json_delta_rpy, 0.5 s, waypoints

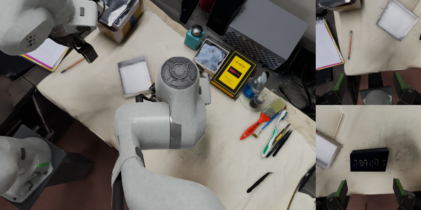R 374 -38 168, 1 0 -100, -15 -99 -1, 87. L 371 268 242, 0 0 -100, -18 -98 0, 87. Camera 212 -93 997, 18 11 -98, 52 -85 0

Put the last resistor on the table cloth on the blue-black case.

{"right": {"position": {"x": -7.9, "y": 6.4, "z": 7.9}, "rotation": {"roll": -0.1, "pitch": 0.9, "yaw": -1.3}}, "left": {"position": {"x": 0.0, "y": -0.1, "z": 0.0}}}
